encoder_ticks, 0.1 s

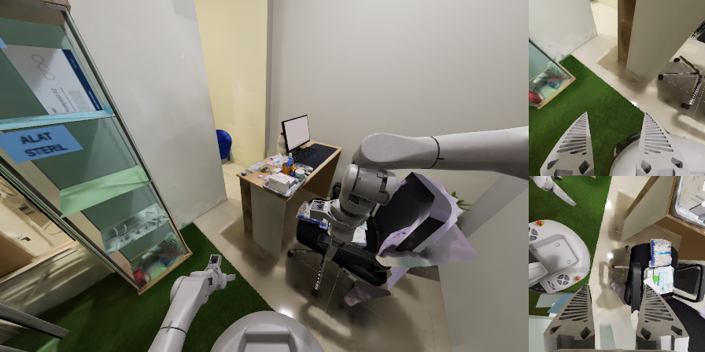R joints 54 -63 -111 -136 132 -76 -58, 384 -230 142, 24 -13 -96, 85 -44 28, 119. L joints 68 1 0 -101 -1 56 1, 416 237 -217, 46 1 -89, 0 -100 -2, 119. Base. Camera 49 24 642, 84 0 -54, 0 -100 1
2663,1337,783,502,3545,1188,1383,119,2824,2058,2050,893,2041,2680,2057,119,0,0,2048

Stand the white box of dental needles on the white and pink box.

2663,1337,783,502,3545,1188,1383,119,2824,2058,2050,893,2041,2680,2057,119,7,3,2046
